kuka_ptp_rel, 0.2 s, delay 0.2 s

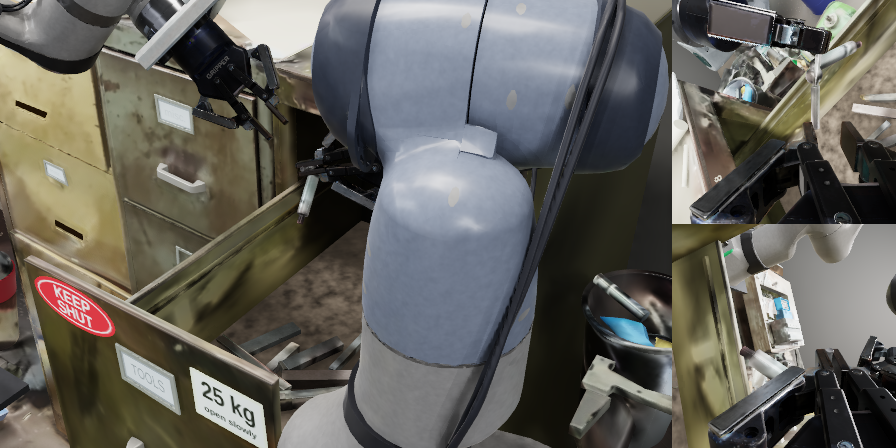R joints 15 -4 3 -135 74 95 -21, 340 -16 1451, -41 87 -27, 19 37 91, 7. L joints -25 -28 1 -147 -62 132 -28, 385 75 1467, 9 -77 -63, -64 44 -63, 26. Camera -412 -583 1983, 69 48 -55, 57 -82 0

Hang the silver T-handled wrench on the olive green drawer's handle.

R: PTP_REL {A1 -0.04, A2 0.06, A3 0.02, A4 -0.02, A5 0.00, A6 0.01, A7 -0.05}
R: GRIP(0.3)
L: GRIP(26.4)
